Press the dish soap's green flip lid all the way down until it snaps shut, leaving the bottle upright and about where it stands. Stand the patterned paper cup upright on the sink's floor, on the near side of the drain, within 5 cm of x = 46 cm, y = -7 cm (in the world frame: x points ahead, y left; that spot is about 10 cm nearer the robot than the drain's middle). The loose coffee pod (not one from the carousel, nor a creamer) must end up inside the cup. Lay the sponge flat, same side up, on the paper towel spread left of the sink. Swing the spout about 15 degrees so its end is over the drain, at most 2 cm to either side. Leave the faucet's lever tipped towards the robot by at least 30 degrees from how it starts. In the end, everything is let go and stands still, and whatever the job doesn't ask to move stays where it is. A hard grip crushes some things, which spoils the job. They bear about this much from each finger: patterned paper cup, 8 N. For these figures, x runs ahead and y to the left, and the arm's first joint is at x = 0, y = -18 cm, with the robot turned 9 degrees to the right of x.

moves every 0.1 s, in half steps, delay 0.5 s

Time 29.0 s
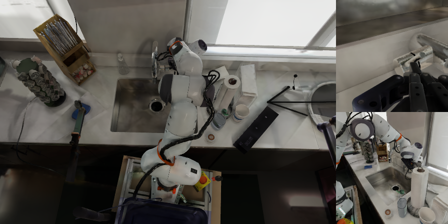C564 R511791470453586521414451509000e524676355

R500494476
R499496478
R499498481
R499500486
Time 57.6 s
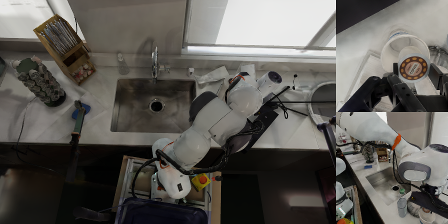C564 R619781389495600506405497467049e548657315

R511530505500500493490
R512526503500500493490
R511522502500500493490
R511518502500500493490
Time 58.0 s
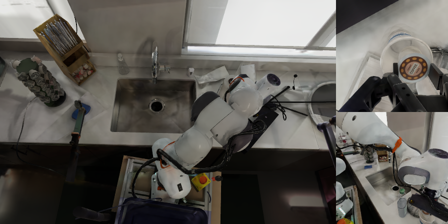C564 R619785390495600507405497468049e549658315

R511518502500500493490
R511518502500500493490
R508516501
R506512501
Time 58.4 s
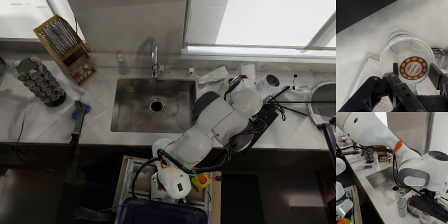C564 R619786390495600507405497468049e550658316

R504506502
hold
hold
hold
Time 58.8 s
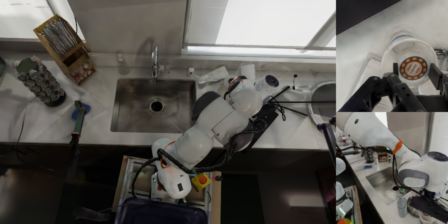C564 R620787390497600507405499467049e550659316

hold
hold
hold
hold
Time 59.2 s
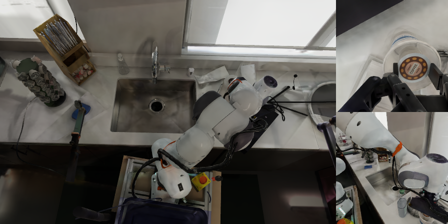C564 R621789390498600507405500468049e551659317

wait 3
R500498500500500500514
hold
hold
R499500498498500501496
R499500498498500501488
R499500498498500501488
hold
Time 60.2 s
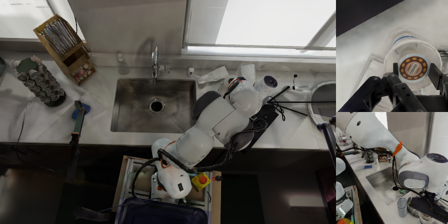C564 R621788390498600507405500468054e551659317

hold
hold
R499488498502484496500
R498476497505468489500
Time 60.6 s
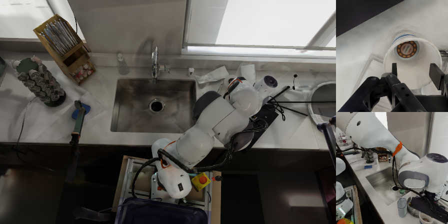C564 R621788390498600507405500468051e551659317

R493472490508454484500
R485474483510448480500
R476484470511444477500
R471492460512444476500
R468496452512442476500
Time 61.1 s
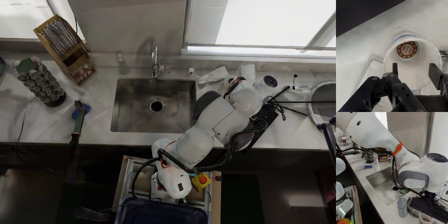C564 R621788390499600506407501464051e550659316

R468498449512442476500
R472516458512454482500
R477528468509466486500
R480538480507476490500
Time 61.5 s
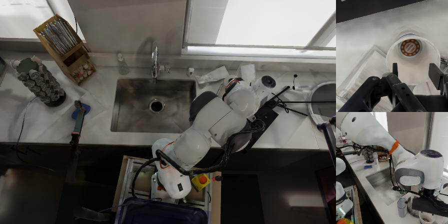C564 R621785389506599511419511442051e546656314

R486538488507482493500
R491536494507486493500
R495534496508488494500
R498532497506488495500
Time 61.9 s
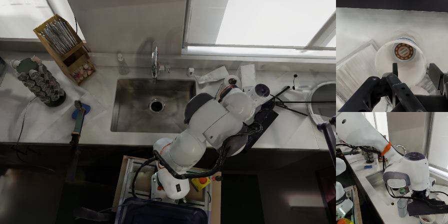C564 R618786383511598517437520425051e543653311

R499530496506490495500
R499530498506492495500
R500530500505494496500
R500524500505494496500
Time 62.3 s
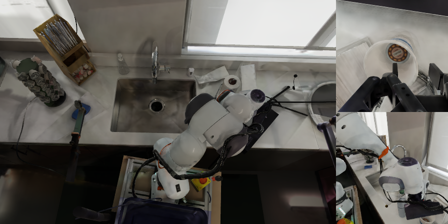C564 R616790382513597519443523421051e544654311

R502518499505496496500
R503512498505496496500
R503510498502496496500
R503508498502496496500
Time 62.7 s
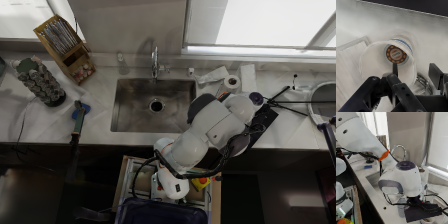C564 R616793382513597520445524420051e545655311

R503508498
R502508496
R501508494
R499506496
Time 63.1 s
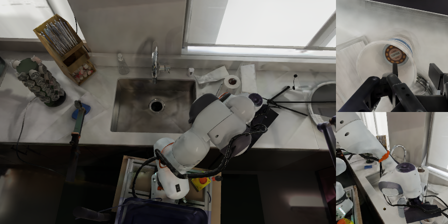C564 R616795382513597520446524420051e547655311

hold
hold
hold
hold
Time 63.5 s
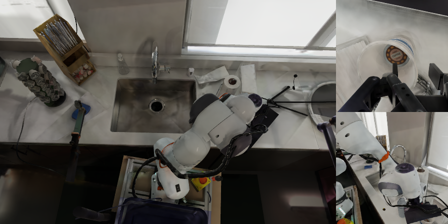C564 R616795382514597521447525419051e547656311

R500498500500500500460
R500498500500500500460
R504498505500500500460
R507498510500500500470
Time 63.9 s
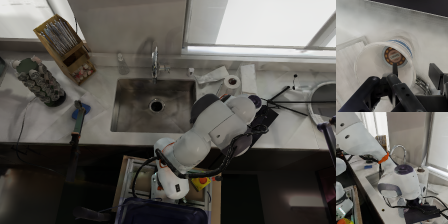C564 R616796382514597521447526419051e547656311

R508496511500500500480
R511496515500502500490
R510494517
R510494517
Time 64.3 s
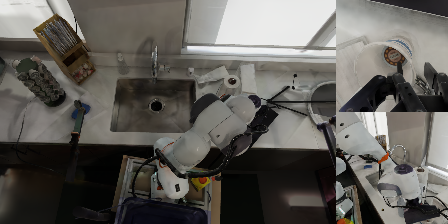C564 R616796382514597521447526419028e547656311

R510492517
R508490519
R507482517
R505474514
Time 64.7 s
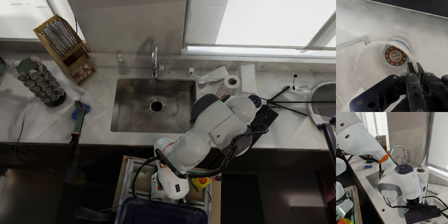C564 R617796382515597521448526418007e547656311

R497444502
R489414491
R485420489
R483436490
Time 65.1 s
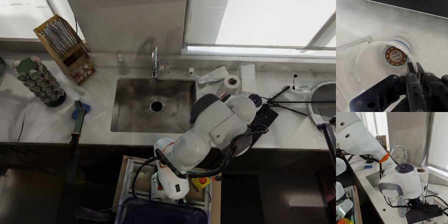C564 R618794383515596522449527419007e547656311

R481464491
R480486492499500506500
R481496494500500507500
R484496495500500507500
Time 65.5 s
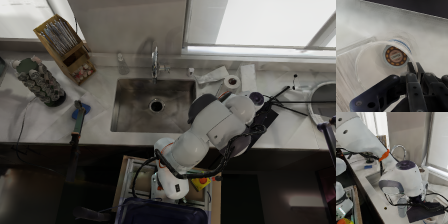C564 R619788384516596522448527419007e544654310

R488494497
R492492499
R496492501
R497496500
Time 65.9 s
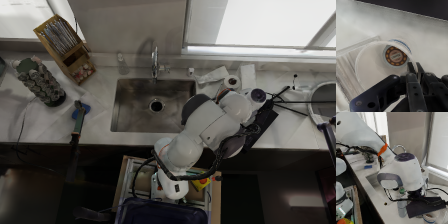C564 R618784383516596522448527419007e540652309

hold
hold
hold
hold
